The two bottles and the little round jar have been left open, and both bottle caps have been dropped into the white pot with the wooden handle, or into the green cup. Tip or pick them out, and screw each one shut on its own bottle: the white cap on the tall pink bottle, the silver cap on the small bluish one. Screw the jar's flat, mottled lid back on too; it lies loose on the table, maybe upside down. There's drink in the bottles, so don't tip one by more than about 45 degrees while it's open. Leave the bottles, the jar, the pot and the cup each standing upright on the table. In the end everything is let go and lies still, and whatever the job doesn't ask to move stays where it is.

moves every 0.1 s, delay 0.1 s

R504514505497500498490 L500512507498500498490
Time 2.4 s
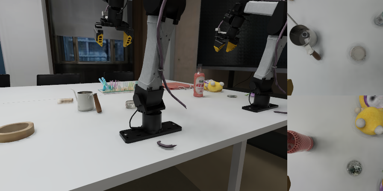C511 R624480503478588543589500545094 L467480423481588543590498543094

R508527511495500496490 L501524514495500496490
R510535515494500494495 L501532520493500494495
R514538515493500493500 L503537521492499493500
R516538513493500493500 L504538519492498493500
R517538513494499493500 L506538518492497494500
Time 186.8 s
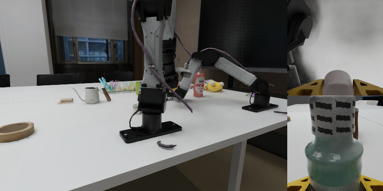C511 R495542468403500474474499597039 L539529447527591532510530405028

R503520501498500496490 L524461501507486473490
R503520501498500496490 L524459499506487473490
R503520501498500496490 L523458496504488472490
R503520501498500496490 L523457495503490472490
R503520501498500496490 L521456492502491471490
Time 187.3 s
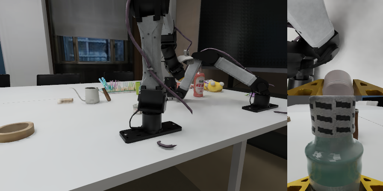C511 R495542468403500474474499597039 L547515449546574548537533413028

R503520502498500496490 L521455490502493470490
R503520501498501496490 L520453487501494470490
R503519501498501496490 L519452484500496470490
R503519501498501496490 L518452481499498470490
R503519501498501496490 L516452479498500470490
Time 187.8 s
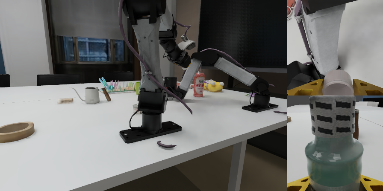C511 R495542468404499474474498596039 L553498447564550558555522419028

R503519500498501495490 L512466482497501478490
R503519501498501495490 L511467479497503479490
R503519501498501495490 L511464477497504478490
R503519500498501496490 L508467479498504481490
R503519501498501495490 L508464475498505481490
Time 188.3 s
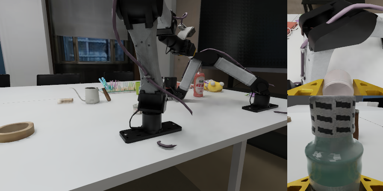C511 R495542468404499474474498596039 L557484441576531557558506419028

R503519501498501495490 L508465473498506480490
R503519501498501495490 L507468474498506482490
R503519500498501495490 L505471474497507484490
R503519501498501495490 L504476476497507486490
R503519501498501495490 L503478477498507488490
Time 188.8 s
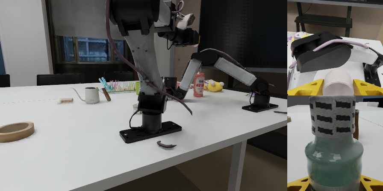C511 R495542468404499474474498596039 L559473434584514553554493416028

R503519501498501495490 L502481479498506489490
R503519501498501495490 L502483481499506491490
R503519501498501495490 L502487485499505493490
R503519501498501496490 L502489486499504495490
R503518501498501496490 L501490487500504495490
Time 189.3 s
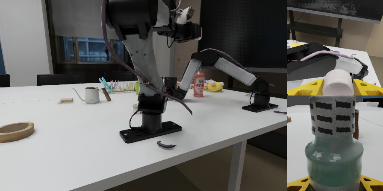C511 R495542468404499474474498596039 L560468430587506549549486414028

R503518500498501496490 L500489487501504495490
R503518500498501496490 L500489487501504495490
R503518500498500496490 L500490488501504496490
R503518500498501496490 L499492490501503497490
R503518500498501496490 L499494492
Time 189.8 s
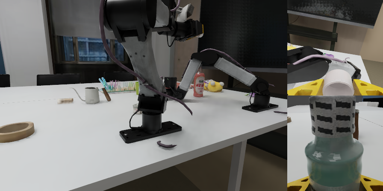C511 R495542469404499473473499596039 L560465427589502546545483413028

R503518500498501496490 L499495493
R503518500498501496490 L499495494
R503518500499501496490 L499495495
R503518500499501496490 L499495495
R503518500499501496490 L499495495
R503518500498501496490 L499495495
R503518500498501496490 L499495495
R503518500498501496490 L499496495
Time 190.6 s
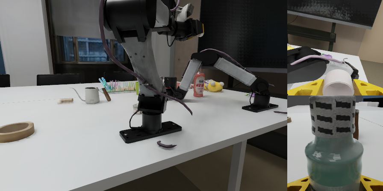C511 R495542469404499473473499596039 L560465426589501545544482412028

R503517500499501496490 L499497497
R503518500499501496490
R503518500499501496490
R503517500498501496490
R503518500498501496490
R503518500498501496527
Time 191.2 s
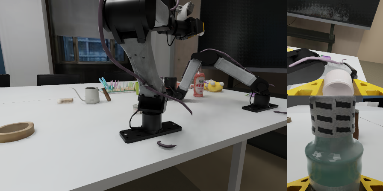C511 R495542469404499473473499596039 L560464425590500544543483412028

R503518500499501496527
R503512500499501497517
R503511500499501497500
R503511500499501497500
R503511500499500497500
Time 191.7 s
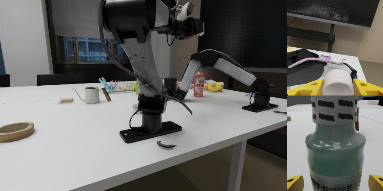C511 R495543469404500474474500596066 L560464425590500544543483412028

R503511500499501497500
R508508501499501497500
R512505503499501497500
R524495506499501497500
R534485509
R539469508500500499500
R539452505502499501500
R538435491507497504500
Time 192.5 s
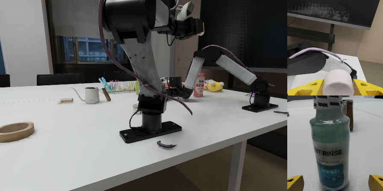C511 R507544473403508477478505597066 L560464425590500544543483412028

R536419480512495509500
R523428480513495511500
R527436476514495511500
R536445471514495508500
R540446468515495508500
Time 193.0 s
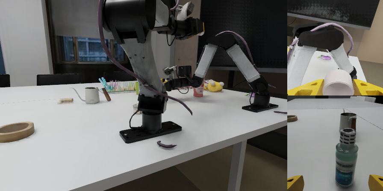C511 R519529468403507476476497597066 L560464425590500544543483412028

R537442469516495511500
R535450470515495511500
R525464476512495508500
R526459475515495508500
R530450471518494509500
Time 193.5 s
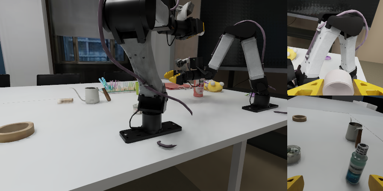C511 R533517460404508474473483595066 L560464425590500544543483412028

R532431469525493514500
R528421468529492517500
R530424466530491516500
R533427464531491516500
R538426463532491519500
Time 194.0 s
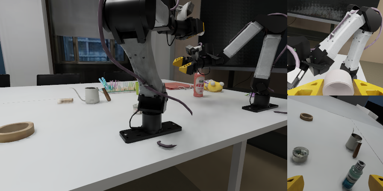C511 R543500452405511471469461587066 L560464425590500544543483412028

R527438471526492518500
R530439470526492518500
R532449470523493515500
R538446467524492517500
R538445468524492518500
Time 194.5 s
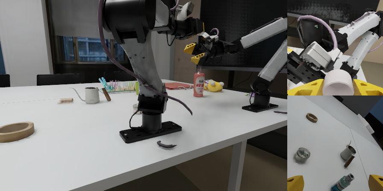C511 R555486444406511468468438571066 L560464425590500544543483412028

R528456474518493515500
R530460474518493515500
R533465473517494513500
R536463471518493514500
R532462474517494515500
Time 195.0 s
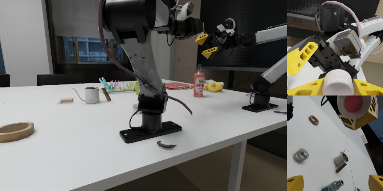C511 R565478437407511465470424557066 L560464425590500544543483412028

R525465477520493516500
R521469479523492517500
R512471483523492517500
R505474487520493515500
R501478489517493513500
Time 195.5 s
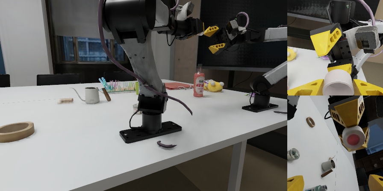C511 R571472432408508462477410538066 L560464425590500544543483412028

R500479491515494512500
R501477490514494513500
R502475489513494513500
R502475489513494513500
R504476489510494511500
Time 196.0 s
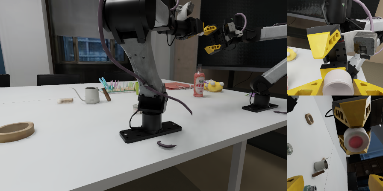C511 R567472433409509460480405524066 L560464425590500544543483412028

R507477489508495510500
R509477488506495510500
R509476488505496509500
R509477489504496509500
R509477489504496509500
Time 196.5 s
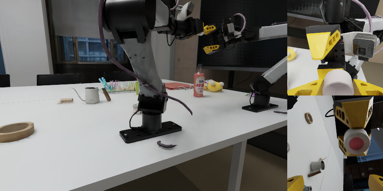C511 R566472433409509460482404520066 L560464425590500544543483412028

R509478489504496508500
R509478489504496508500
R509478489504496508500
R509479489503496508500
R509479489503496508500
R509479489503496508500
R509479489503496508500
R509479489503496508500
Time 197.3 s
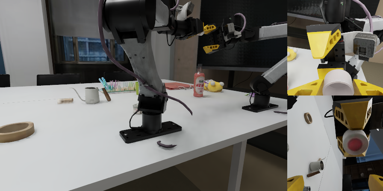C511 R566472433409508459482403519066 L560464425590500544543483412028

R507484491502497506500
R506487494502498504500
R505491497
R503495498
R502498498
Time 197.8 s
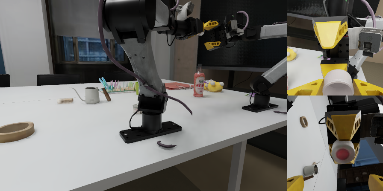C511 R568468431410505457487402517066 L560464425590500544543483412028

R502498499
R502498499
R502498499
R502498499
R502498499
R502498499
R502499499
hold
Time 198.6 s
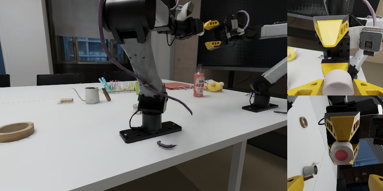C511 R568467431410505457487402517066 L560464425590500544543483412028

hold
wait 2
R493499495499500501500
R487497491499500502500
R484496491 L501500500
R483499496498503501500
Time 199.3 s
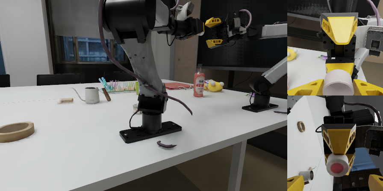C511 R568465426412502453490402515066 L560464425590500544543483412028

R484499500498505500500
R486499502498505500500
R487499503498504500500
R487498503498504500500
R488499502498503499500
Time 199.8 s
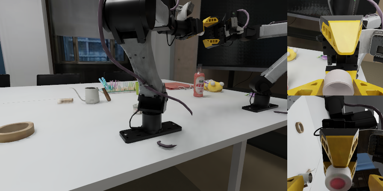C511 R563466424411502454490402515066 L560464425590500544543483412028

R488498501498503500500
R491498502498503500500
R494497503498503500500
R495497504498503500500
R496498504498503500500
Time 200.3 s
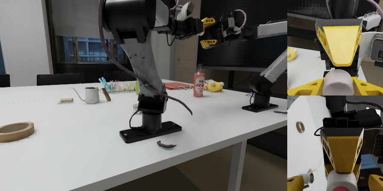C511 R560466423411503454489402516066 L560464425590500544543483412028

R496499504
R496499504
R496499503
R496499503
R496499503
R496499504
R497499504
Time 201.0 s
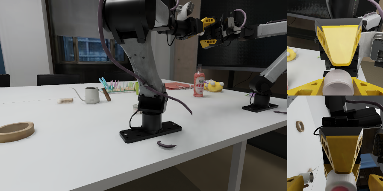C511 R560466423411502455489402516066 L560464425590500544543483411028

R497499503
R498499503
R498499503
R498499503
R498499502
R498499503
R498499502
R498500502
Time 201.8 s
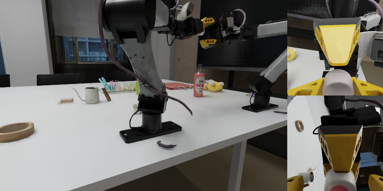C511 R559466424410502456489402517066 L560464425590500544543483411028

R498500502
R498500502
R498500502
R498500502
R499500502
R499499502
R499500502
R499500502
R499500502499500500490
R499499502499500500490
R499500501499500500481
R499500501500500500481
R499500501500501500481
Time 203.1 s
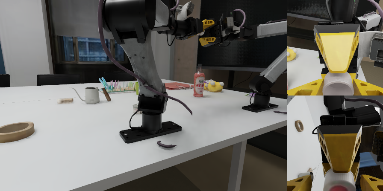C511 R559466424410502456489402517040 L560464425590500544543483411028

R499500501500501500481
R499500502500500500481
R499503501500500499481
R499503501500500499482
R499503501500500499490
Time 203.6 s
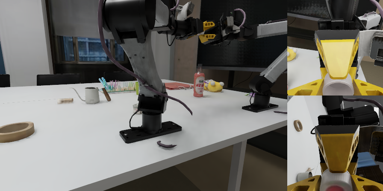C511 R559465424410501456490402517028 L561464425590500544543483411028

R499503501500500499490
R499503501500500499490
R499503501
R499503501
R499503501
R499503501
R499503501
R499503501
R499502501
R499503501
R499502500
R499503500
R499502500
R499503500
R499502500 L500500500500500500540
R499503501 L500500500500500500540
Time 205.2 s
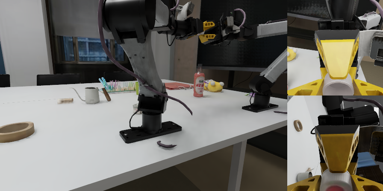C511 R559465424410502456490402517028 L561464425590500544543483411044

R499502501 L500500500500500500540
L500500500500500500524
L500500500500500500514
hold
hold
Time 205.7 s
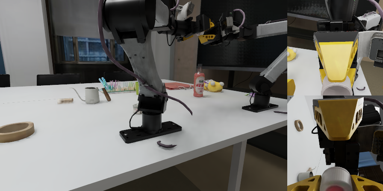C511 R559466424410502456489402517028 L561464425590500544543483411090

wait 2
R503500501 L494500498
R505500502 L489500495
R513496508501503499490 L479498490
R520490515502506498490 L470498486
R529480518504511498490 L478490495500501501500
R534471519506513498490 L491482505499503502500
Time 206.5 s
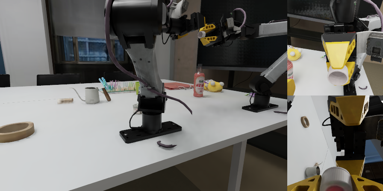C511 R563467427409509460483403518028 L553462423588499547546484413090

R533471519507514499490 L499475512500504502500
R528475522508515499490 L502471521502502503500
R524483522508515497490 L503470525502501503500
R522487523508515496490 L505468529503500503500
R515490519507512498490 L503476520503500502500
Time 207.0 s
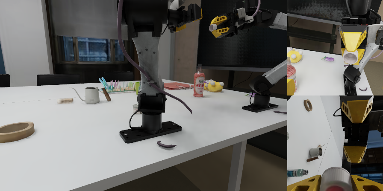C511 R577459433405520477476404516028 L554451432590503544544483412090

R507491522507512498490 L504478522503499502500
R502495527507513495490 L505477526502499503500
R498496532507514493490 L507472534503499503500
R496499526505511494490 L506481525503499503500
R497500527506511493490 L507485526503499503500
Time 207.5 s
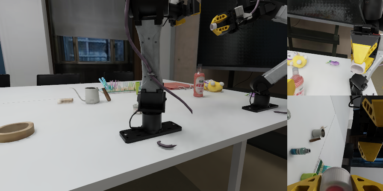C511 R578457442404528492471405514028 L556444444589506544545485412090

R500500529506512492490 L509484529503499503500
R500498533507513491490 L511481537503499504500
R500499526506510494490 L508488528501499503500
R502500527506510493490 L508494529502499503500
R505501530506511491490 L510496531503499503500
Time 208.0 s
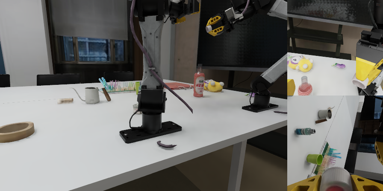C511 R578458451409540506461409514028 L559439457589508545546487412090

R505500533507512490490 L513499537503499504500
R506501534507512489490 L512513536501499504500
R509502534507512488490 L511522533501499503500
R510501534507512488490 L510526531502499503500
R508500524506508492490 L507519521
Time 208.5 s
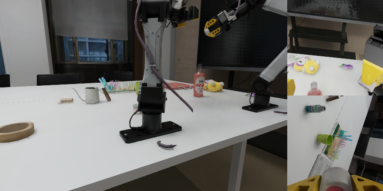C511 R580459462417553519450415516028 L564443469589511545546490412090

R510501524506508491490 L507526520
R512504526505508489490 L508531522
R515501529506510488490 L510542526498500503500
R511500523505507491490 L508540522496500503500
R510501525505507490490 L508542521496499504500
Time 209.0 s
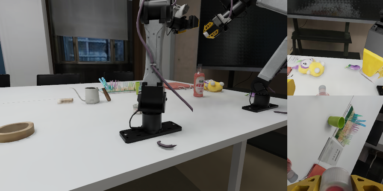C511 R584461472430565530438424520028 L567454479588511545546492412090

R510502528504507489490 L508540519499499503500
R510504533504508487490 L510544521499500503500
R507503526503506490490 L507540517497500503500
R503504530503505490490 L507544516496500503500
R499505536503505490490 L508543516498499503500
